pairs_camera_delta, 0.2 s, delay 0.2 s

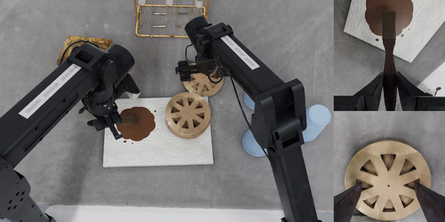R 110 -102 947, 1 27 96, 99 -11 3, 77. L -159 25 767, -12 45 88, 49 80 -34, 20. Camera 856, -1 -38 -93

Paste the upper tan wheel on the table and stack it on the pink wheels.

R: position x=+0 y=+0 z=+0 rotation rx=+0.1 ry=+0.0 rz=+0.0 grip=-25 | L: position x=+0 y=+0 z=+0 rotation rx=-0.1 ry=+0.0 rz=+0.0 grip=-20
